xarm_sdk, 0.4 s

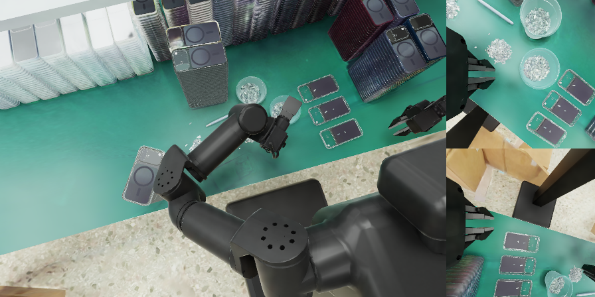R 208 -339 117, -7 25 -97, 96 27 0, 19. L 290 71 70, 9 -16 -98, -74 -67 4, 15. Camera 127 293 968, 20 -6 -98, -27 -96 0
right.set_servo_cartesian([207.9, -339.4, 117.2, -180.0, -14.9, 105.9])
right.set_gripper_position(154)
left.set_servo_cartesian([290.2, 70.9, 70.2, 177.5, -10.3, -47.4])
left.set_gripper_position(116)

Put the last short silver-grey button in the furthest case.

right.set_servo_cartesian([207.9, -339.4, 117.2, -179.9, -14.8, 106.0])
right.set_gripper_position(159)
left.set_servo_cartesian([305.3, 159.8, 54.3, 179.7, -2.0, -38.9])
left.set_gripper_position(120)
